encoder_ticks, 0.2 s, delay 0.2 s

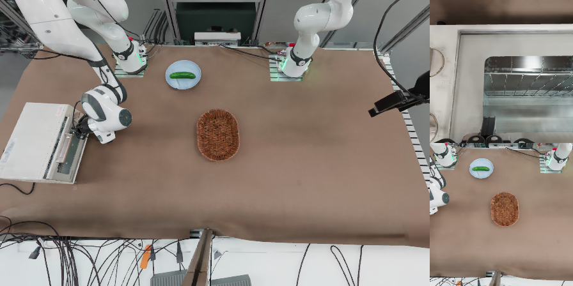R joints 7 24 3 -123 -68 103 -31, 512 -137 158, -3 -91 -41, 100 -5 2, 0. Camera 843 543 923, -32 -1 -95, 0 100 0
2131,2320,2083,653,1277,3218,1692,0

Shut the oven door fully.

2124,2292,2067,622,1258,3215,1674,0
